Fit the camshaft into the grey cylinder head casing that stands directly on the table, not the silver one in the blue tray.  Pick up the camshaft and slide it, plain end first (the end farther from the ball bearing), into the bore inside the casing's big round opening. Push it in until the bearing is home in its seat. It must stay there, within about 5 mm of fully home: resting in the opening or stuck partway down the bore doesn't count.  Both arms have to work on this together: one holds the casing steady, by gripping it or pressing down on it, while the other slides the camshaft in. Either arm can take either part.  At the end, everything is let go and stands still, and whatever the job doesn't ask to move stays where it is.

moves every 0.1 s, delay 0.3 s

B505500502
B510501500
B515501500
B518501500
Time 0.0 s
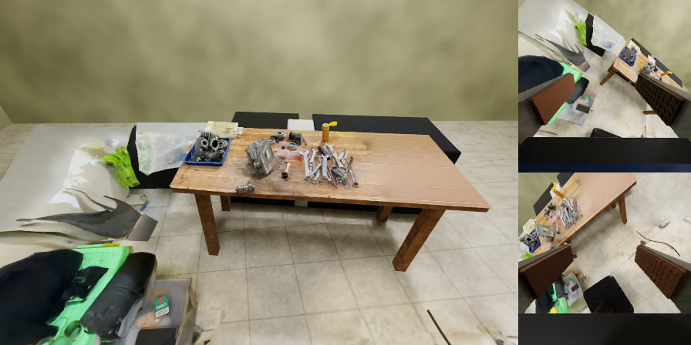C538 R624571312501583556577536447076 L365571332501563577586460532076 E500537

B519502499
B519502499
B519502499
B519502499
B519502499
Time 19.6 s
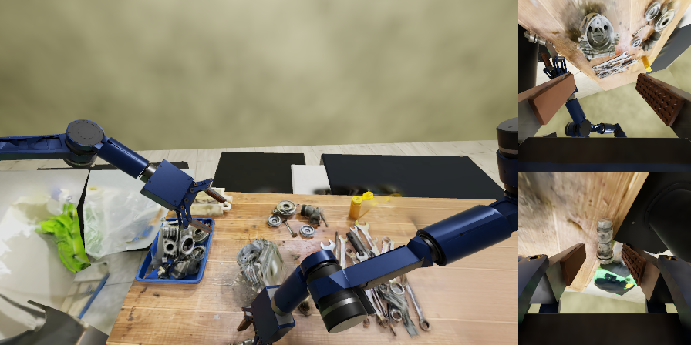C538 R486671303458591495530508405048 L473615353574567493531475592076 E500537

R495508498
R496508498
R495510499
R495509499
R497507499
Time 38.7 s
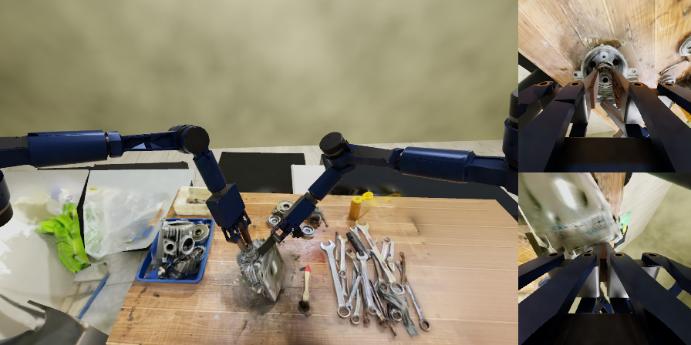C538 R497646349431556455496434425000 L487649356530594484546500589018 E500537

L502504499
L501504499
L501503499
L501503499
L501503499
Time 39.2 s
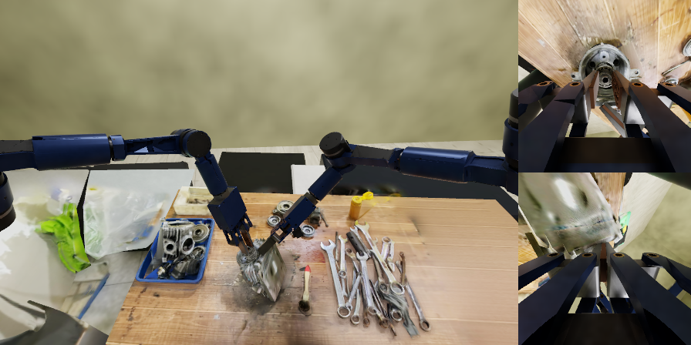C538 R497646349431556455496434425000 L488651355530594484546500589018 E500537

L501502499
L501502499
L501502500
L501502500
L500502499
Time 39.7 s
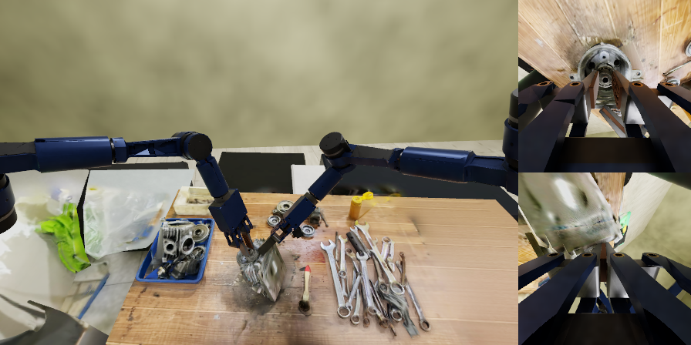C538 R497646349431556455496434425000 L488653355530594484546500589018 E500537

L500502499
L501502500
L501503500
L501503499
L501502499
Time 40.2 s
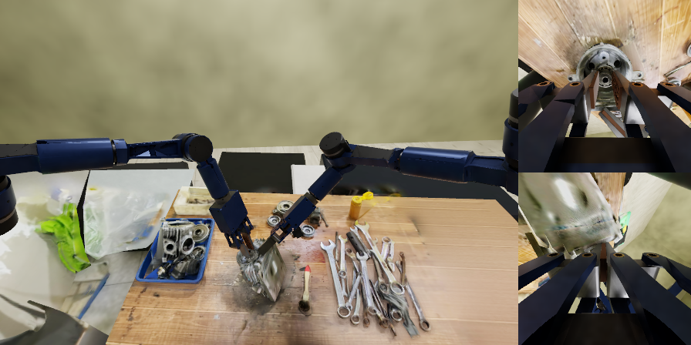C538 R497646349431556455496434425000 L489654355530594484546500589018 E500537

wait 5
L500501500
L500502500
hold
L500502500
L501502499
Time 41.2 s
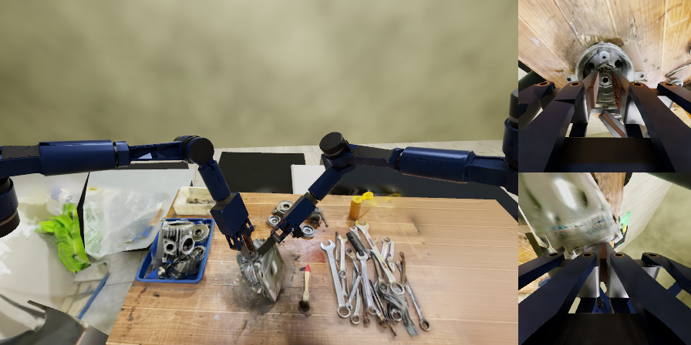C538 R497646349431556455496434425000 L489655355530594484546500589018 E500537

L500500500
L500500500
L500500499
L499499500
L499498500
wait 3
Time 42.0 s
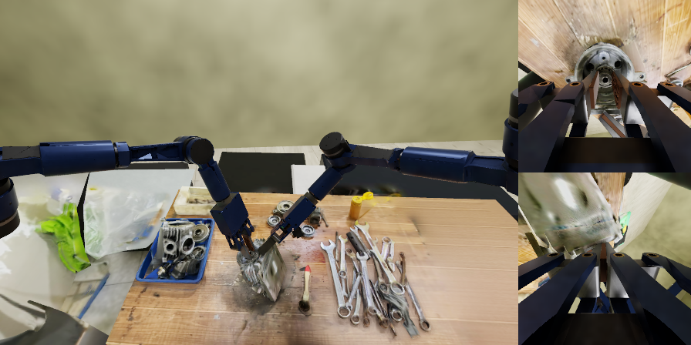C538 R497646349431556455496434425000 L489655355530594484546500589018 E500537

hold
L500501500
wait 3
L501503500498494501490
L501503500496487502490
L500502500495485502490
L500502499495486502490
L500502500496486503490
L499502500496486503490
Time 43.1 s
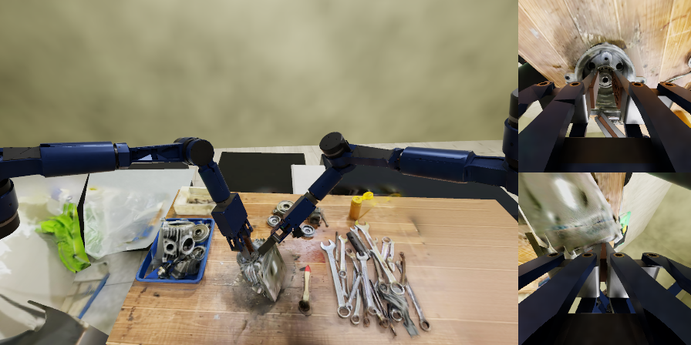C538 R497646349431556455496434425000 L489656355530594484536504593018 E500537

L500502500500499500490
L500502501504512498490
L500502500504514498490
L501501500504514497490
L501501501505515497490
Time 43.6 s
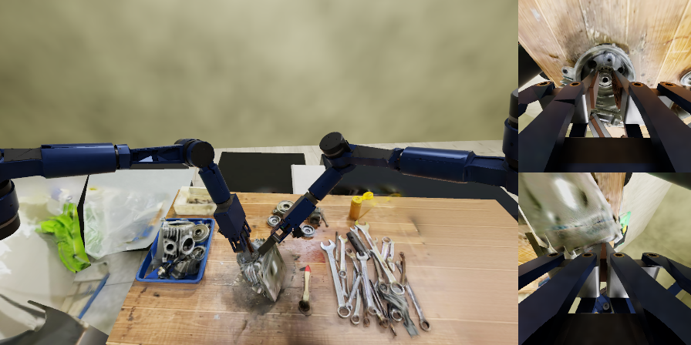C538 R497646349431556455496434425000 L489657354530594485521509597018 E500537

L500502501505514498490
L500501500502507499490
L500501500
L501502500
hold
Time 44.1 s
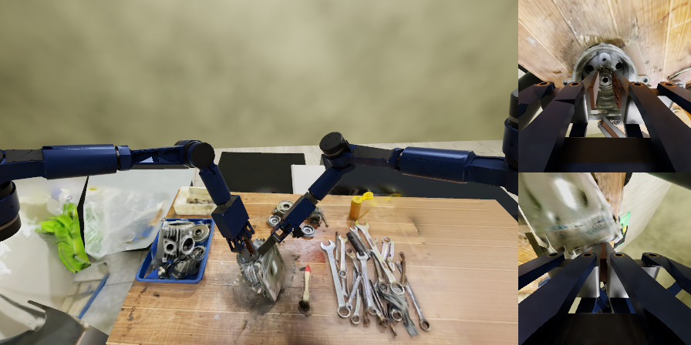C538 R497646349431556455496434425000 L489658354531594484546500589018 E500537

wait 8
L500501500
L501502500
hold
L500501499
L501502499
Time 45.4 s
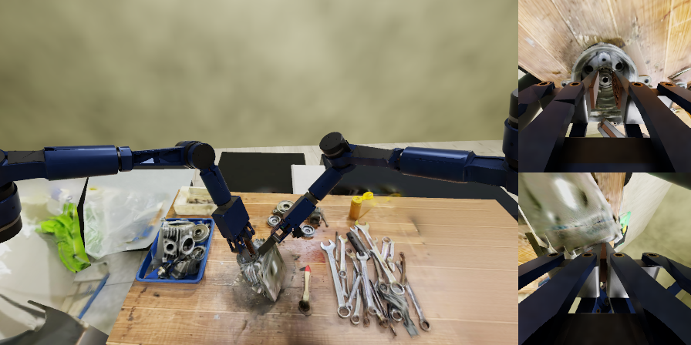C538 R497646349431556455496434425000 L490658354531594484546500589018 E500537

L501502500
L500502500
L500500500
L500500500
hold
L500500500
L499499500
L500499499
L500500499500500500514
L500500500500500500512
L500500500500500500510
hold
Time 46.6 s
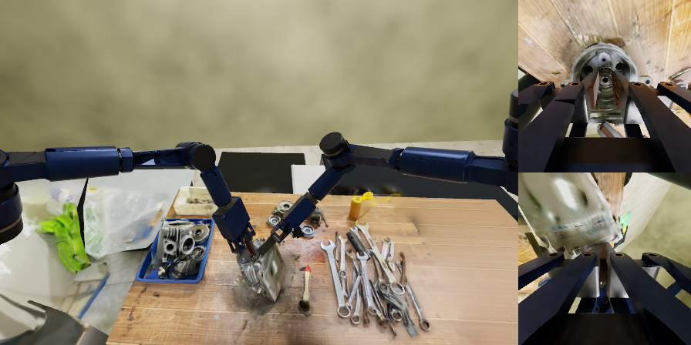C538 R497646349431556455496434425000 L490659354531594484546500589018 E500537

hold
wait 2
L498494501
L497488502
L498492502
R502491501 L495485503
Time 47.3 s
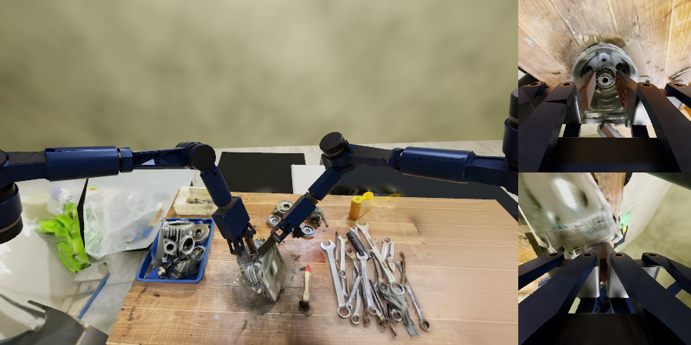C538 R497646349431556455496434425000 L490659354531594484546500589028 E500537

R504481502 L491474504
R508472505 L490469507500500500517
R512467509 L490468507500500500517
R512469509 L491472506501500500512
R511473508 L493476505
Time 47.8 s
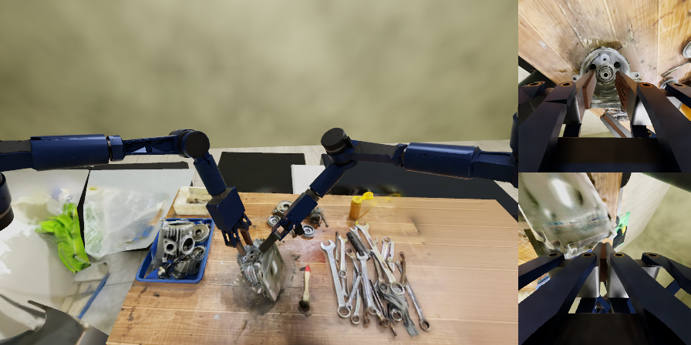C538 R498642350431557454496434425000 L486650356530594484546500589030 E500537

R506485504 L497487503
R501496501 L499497501
hold
hold
hold
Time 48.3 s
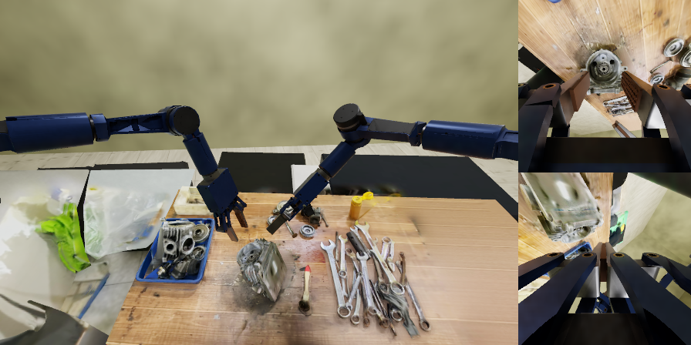C538 R503629354431557455496435424000 L483638359530594485546499589043 E500537

hold
hold
hold
hold
hold
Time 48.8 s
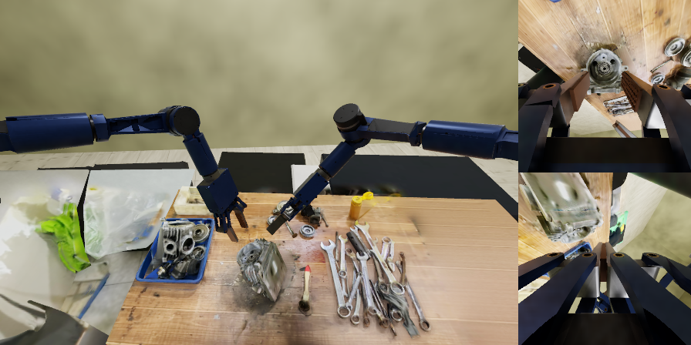C538 R503629353431557455496435424000 L483638358530594485546499589043 E500537

hold
hold
hold
hold
hold
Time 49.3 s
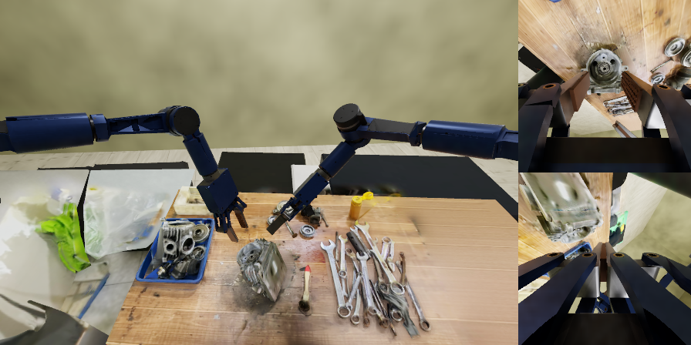C538 R503629353431557455496435424000 L483638358530594485546499589044 E500537

hold
hold
hold
hold
hold
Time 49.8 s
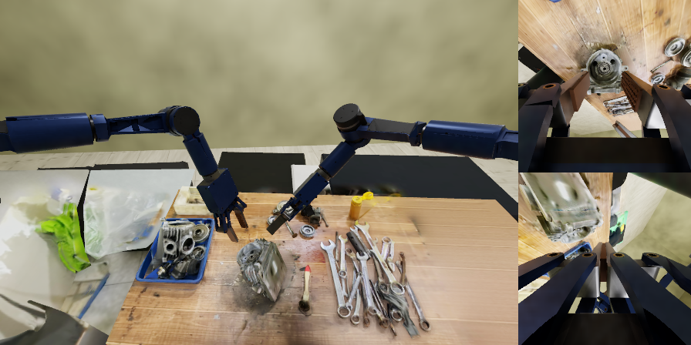C538 R503629353431557455496435424000 L483638358530594485546499589044 E500537

done
